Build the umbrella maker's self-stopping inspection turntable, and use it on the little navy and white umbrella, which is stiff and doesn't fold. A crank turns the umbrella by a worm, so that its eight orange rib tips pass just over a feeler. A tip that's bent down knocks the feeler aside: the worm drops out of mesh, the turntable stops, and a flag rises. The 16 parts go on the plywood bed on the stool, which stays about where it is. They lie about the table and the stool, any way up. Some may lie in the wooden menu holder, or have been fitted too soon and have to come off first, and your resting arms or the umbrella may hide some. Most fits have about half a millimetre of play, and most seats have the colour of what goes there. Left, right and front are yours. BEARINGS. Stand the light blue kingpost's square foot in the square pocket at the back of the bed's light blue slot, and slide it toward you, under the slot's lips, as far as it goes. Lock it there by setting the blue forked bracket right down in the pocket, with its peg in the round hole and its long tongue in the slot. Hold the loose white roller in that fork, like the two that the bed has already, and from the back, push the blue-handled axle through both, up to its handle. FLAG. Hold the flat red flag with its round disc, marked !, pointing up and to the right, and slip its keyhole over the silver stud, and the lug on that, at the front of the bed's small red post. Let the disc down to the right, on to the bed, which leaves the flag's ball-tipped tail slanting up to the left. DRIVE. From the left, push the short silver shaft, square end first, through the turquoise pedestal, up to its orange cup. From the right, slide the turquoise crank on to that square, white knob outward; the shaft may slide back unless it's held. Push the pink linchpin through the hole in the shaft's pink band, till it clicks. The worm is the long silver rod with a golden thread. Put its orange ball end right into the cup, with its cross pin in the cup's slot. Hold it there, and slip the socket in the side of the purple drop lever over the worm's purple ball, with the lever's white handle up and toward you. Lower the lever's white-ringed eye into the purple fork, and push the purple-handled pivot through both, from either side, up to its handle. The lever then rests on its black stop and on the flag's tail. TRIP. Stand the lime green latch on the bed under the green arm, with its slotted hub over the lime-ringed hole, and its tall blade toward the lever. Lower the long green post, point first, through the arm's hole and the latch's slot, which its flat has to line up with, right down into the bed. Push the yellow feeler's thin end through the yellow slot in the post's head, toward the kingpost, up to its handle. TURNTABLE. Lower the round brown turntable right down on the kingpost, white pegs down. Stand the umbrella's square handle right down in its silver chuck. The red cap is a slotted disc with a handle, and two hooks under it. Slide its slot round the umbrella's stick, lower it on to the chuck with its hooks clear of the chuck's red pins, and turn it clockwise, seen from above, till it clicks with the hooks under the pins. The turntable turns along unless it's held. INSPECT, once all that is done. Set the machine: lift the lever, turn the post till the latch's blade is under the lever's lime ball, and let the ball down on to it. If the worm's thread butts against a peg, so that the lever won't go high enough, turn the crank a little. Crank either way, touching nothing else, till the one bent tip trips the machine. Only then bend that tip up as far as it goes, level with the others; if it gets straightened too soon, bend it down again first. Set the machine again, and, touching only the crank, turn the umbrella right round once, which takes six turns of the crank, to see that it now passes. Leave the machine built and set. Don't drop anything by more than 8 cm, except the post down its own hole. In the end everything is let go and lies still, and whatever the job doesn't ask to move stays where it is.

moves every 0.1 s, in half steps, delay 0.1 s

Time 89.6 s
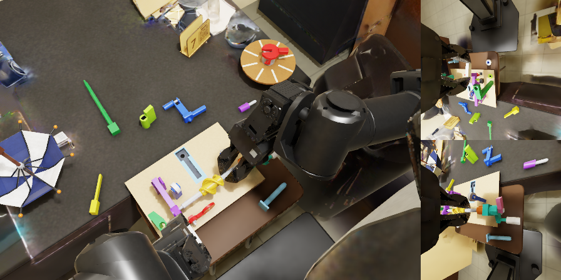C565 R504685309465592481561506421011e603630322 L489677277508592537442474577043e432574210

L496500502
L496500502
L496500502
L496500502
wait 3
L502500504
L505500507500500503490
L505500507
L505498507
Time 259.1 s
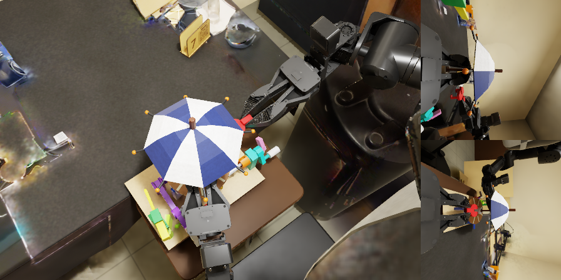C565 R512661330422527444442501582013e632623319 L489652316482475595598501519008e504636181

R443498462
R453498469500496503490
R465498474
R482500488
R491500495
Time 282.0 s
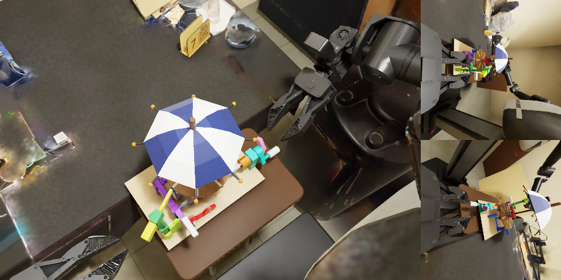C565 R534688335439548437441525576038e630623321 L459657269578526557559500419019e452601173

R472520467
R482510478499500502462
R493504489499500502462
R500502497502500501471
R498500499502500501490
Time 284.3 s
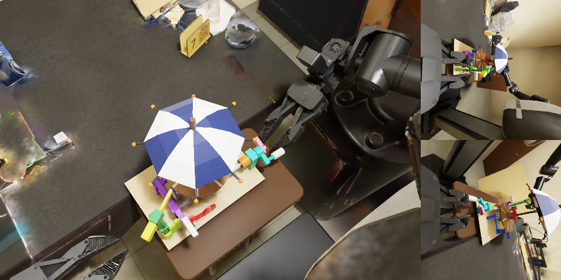C565 R531691331439548437440524576027e629625319 L459657269578526557559500419019e452601173

R526478531
R515486520
R505494509
hold
hold
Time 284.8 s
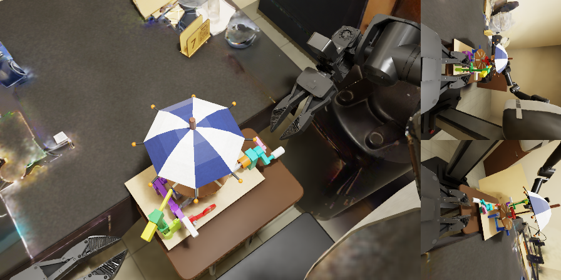C565 R536687336439548437440524577027e632622320 L459657269578526557559500419019e452601173

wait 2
R515488494
R531476487503502503500
R540472479505502504511
R542470470503502505511
R517490470502500504508
R493512474
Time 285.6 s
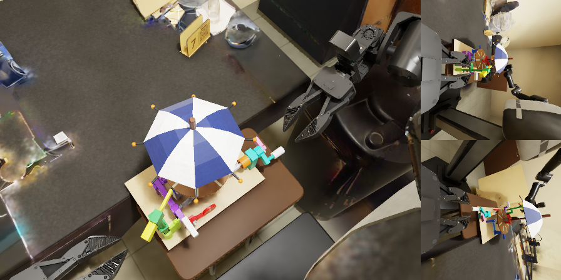C565 R543681332436547439440520578036e641618318 L459657269578526557559500419019e452601173

R485512483
R493504492
hold
hold
R484512487
R470522476
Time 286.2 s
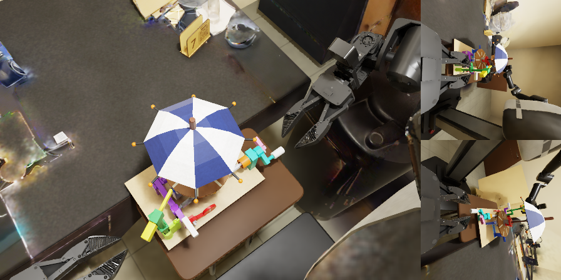C565 R541683329436547439440520578037e642618316 L459657269578526557559500419019e452601173

R467522468
R470520470
R483512483500500500463
R493504492500500500463
R498500499501500498472
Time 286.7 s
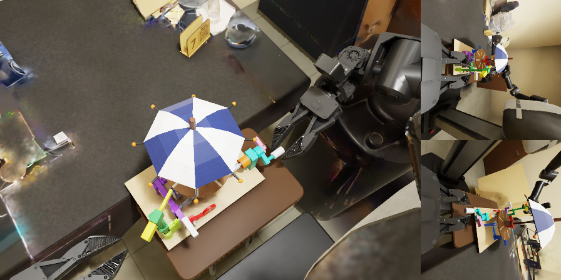C565 R535687323436547439440520578022e639622315 L459657269578526557559500419019e452601173

R498500499501500498485
R500500500502500501485
R500502500500500500485
hold
hold
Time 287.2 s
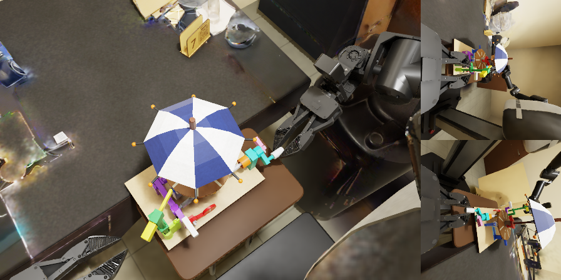C565 R535687323437548439440520578016e639622315 L459657269578526557559500419019e452601173

hold
hold
R501490496
R502480494
R500464500
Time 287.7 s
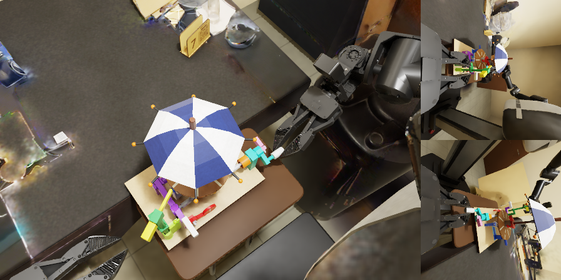C565 R535686323437548439441520578016e639621315 L459657269578526557559500419019e452601173

R495454506
R484456520
R476464530
R471480539
R469496542
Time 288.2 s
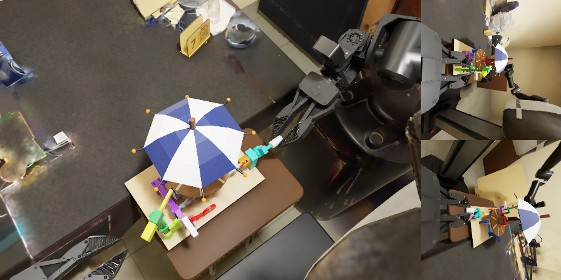C565 R532678327437548439441520578016e639619318 L459657269578526557559500419019e452601173

R470514537
R474528533
R484540520
R491546511
R502546494
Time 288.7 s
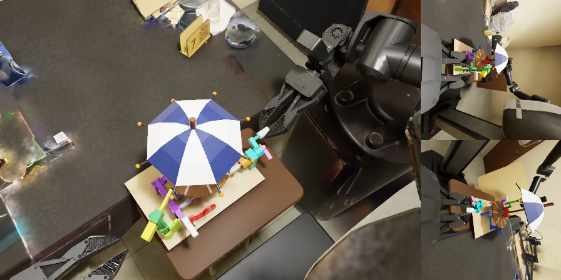C565 R527684335437548439440520578016e629623320 L459657269578526557559500419019e452601173

R510544485
R520534472
R527526463e525508469
R530504460e536500468
R530490460
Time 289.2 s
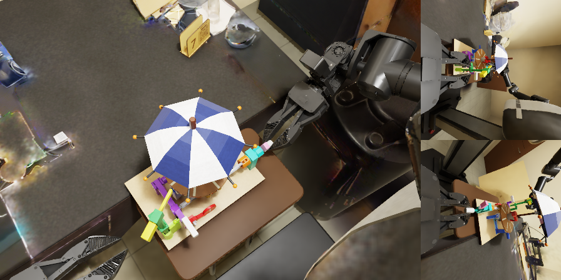C565 R531692329437548439440520578016e630625316 L459657269578526557559500419019e452601173

R526472465
R521462471
R509454486
R501450496
R490452512
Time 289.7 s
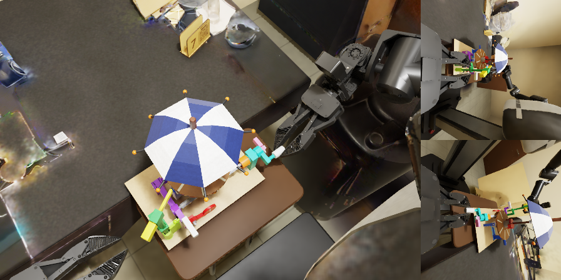C565 R535684323437548440441520578016e639622314 L459657269578526557559500419019e452601173

R482458522
R474472533
R469482539
R470504537
R471518536
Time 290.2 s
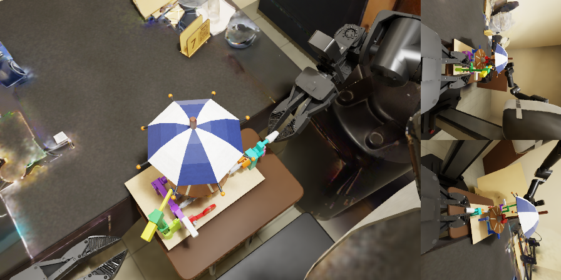C565 R530678330437548439441520578016e636622318 L459657269578526557559500419019e452601173

R479534526
R485542519
R496546502
R505548491e484520482
R516540477e502516476
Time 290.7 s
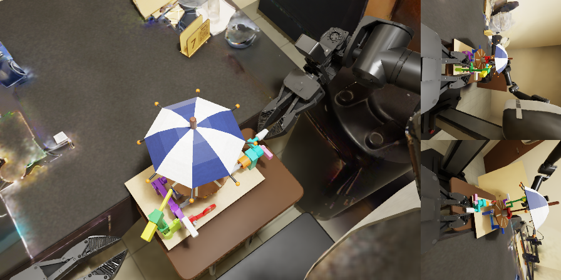C565 R527687334437548439440520578016e628625319 L459657269578526557559500419019e452601173

R524530468
R527512463
R531500458
R529482461
R525468466
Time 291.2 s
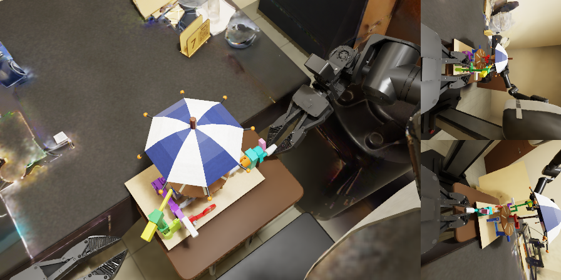C565 R533691326437548439441520578016e633626314 L459657269578526557559500419019e452601173

R515456479
R507450488
R496450505
R487454516
R479466526
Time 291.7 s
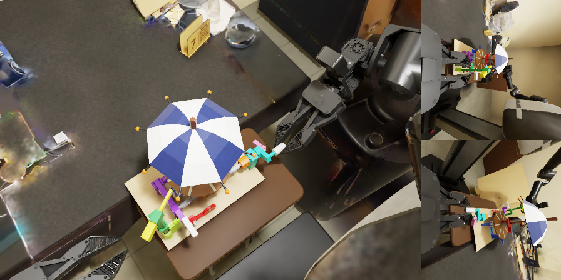C565 R535681324437548440441520578016e639622313 L459657269578526557559500419019e452601173

R471474536
R470494537
R469508539e452522512
R475526531e452524505
R479536526
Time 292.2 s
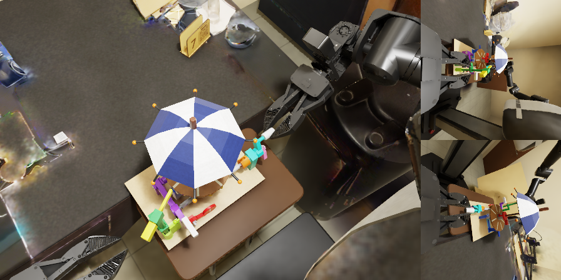C565 R528679333437548439440520578016e632624317 L459657269578526557559500419019e452601173

R491546511
R500548500
R511544483
R519538474
R527524463
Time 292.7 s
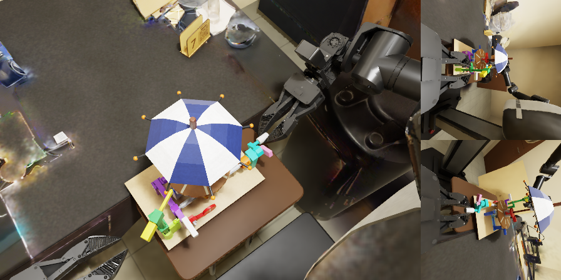C565 R528690333437548439440520578016e627627316 L459657269578526557559500419019e452601173

R531512458
R531492458
R531476458
R519472474
R509474486
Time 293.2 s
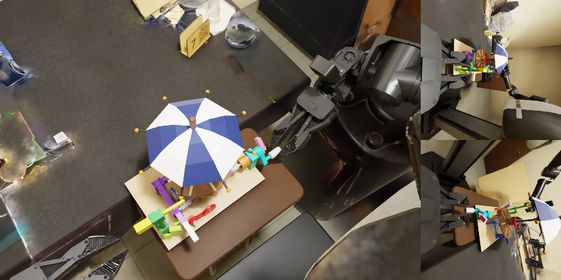C565 R534689324437548439441520578016e635626311 L459657269578526557559500419019e452601173

R504484495
R503492497
hold
hold
hold
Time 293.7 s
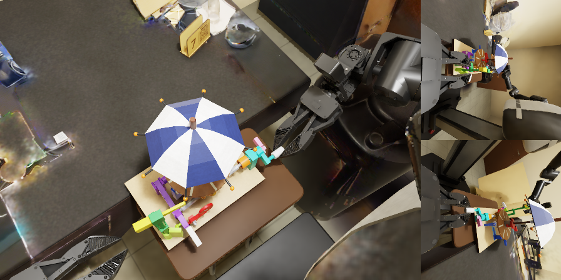C565 R535687323437548439440520578016e638624311 L459657269578526557559500419019e452601173

hold
hold
hold
hold
hold
R499508502
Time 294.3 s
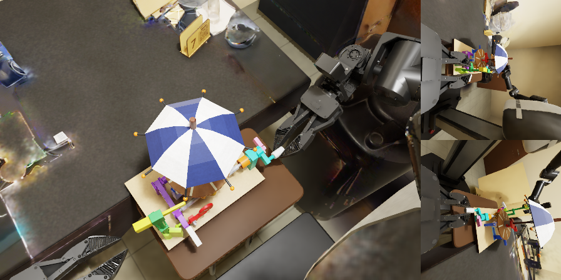C565 R535686323437548439441520578016e638625311 L459657269578526557559500419019e452601173

R499514502
R494522508
R490526512
R485524519
R482518522
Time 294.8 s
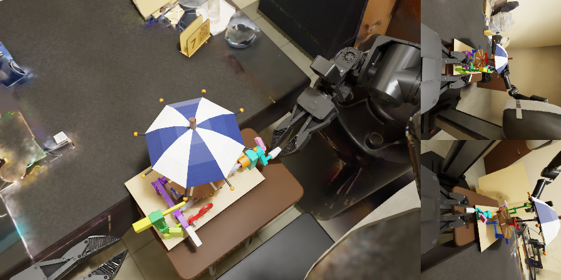C565 R534690325436548439441520578016e634626312 L459657269578526557559500419019e452601173

R484510520
R489502517
R492500509502500501514
R496500505502500501510
R497502503500500500508
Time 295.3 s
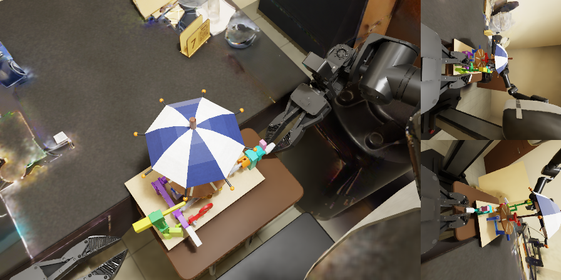C565 R531692328437548439440520578020e630628313 L459657269578526557559500419019e452601173

hold
hold
hold
hold
R513490513
R527480524
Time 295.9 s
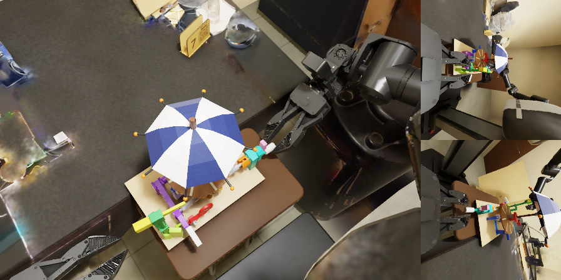C565 R531692329437548439440520578025e630627314 L459657269578526557559500419019e452601173

R530478532
R527482527
R514490514
R507496508
hold
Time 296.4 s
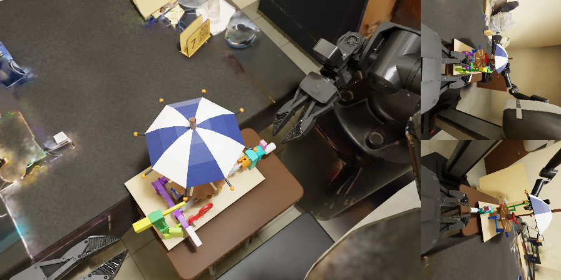C565 R536688334437548439440520578025e632625315 L459657269578526557559500419019e452601173

hold
R498474509497502507500
R493450515495502516500
R475418515493502528500
R457396509488504537500
R442384499491500536500
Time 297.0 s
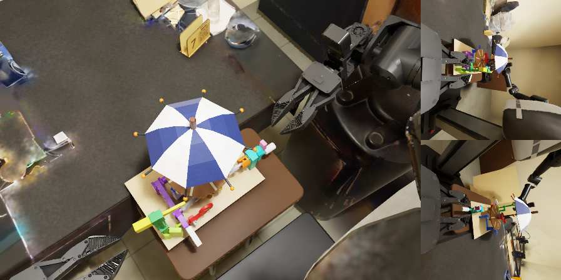C565 R533675335430535438438515577025e632625316 L459657269578526557559500419019e452601173

R437382492495496532500
R430380487504492524507
R429382486510490516507
R425382481517484508506
R424386477521478499500
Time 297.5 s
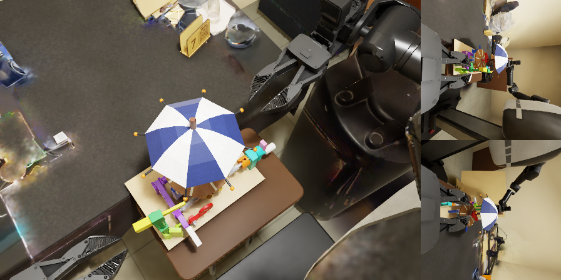C565 R517647333428520433432502573030e625625319 L459657269578526557559500419019e452601173

R420392471527472489500
R421396467531468481500
R426420461529468480500
R433444456526472480500
R452484458516484487500
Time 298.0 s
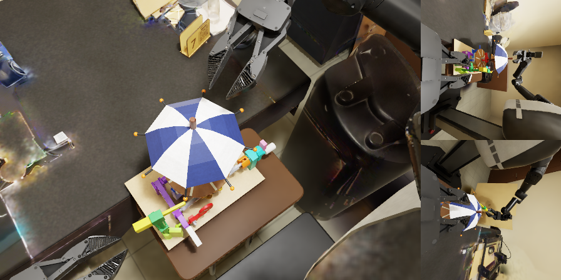C565 R498624324451544425416499555032e607616337 L459657269578526557559500419019e452601173

R468506464508494496500
R486516479e499494504
R495504491e505492507
hold
hold
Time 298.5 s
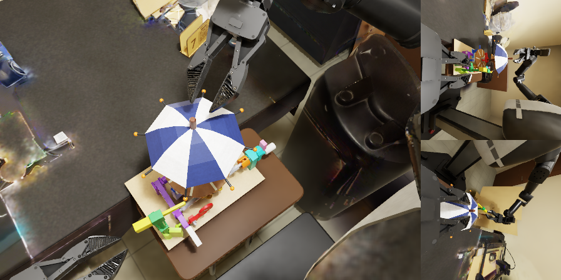C565 R493624318456550425414500550032e599612340 L459657269578526557559500419019e452601173

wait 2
R491510485
R481522469
R479526460
R482524462
R489514478498500499468
